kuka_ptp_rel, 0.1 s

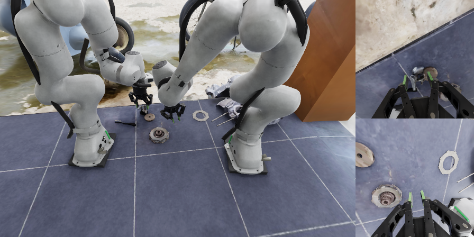R joints -22 -16 99 -152 17 143 44, 129 -33 76, 5 -19 -98, 31 -93 20, 29. L joints 16 -9 -63 -168 -27 163 -11, 251 179 55, 0 0 -100, -15 -99 0, 62. Camera -610 -80 788, 72 4 -69, 5 -100 0

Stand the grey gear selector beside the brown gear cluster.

R: PTP_REL {A1 5.60, A2 -0.47, A3 -8.84, A4 -2.96, A5 1.74, A6 2.04, A7 -6.65}
R: GRIP(29.4)
L: PTP_REL {A1 0.30, A2 0.18, A3 -0.14, A4 -0.01, A5 0.34, A6 0.16, A7 -0.18}
L: GRIP(62.2)
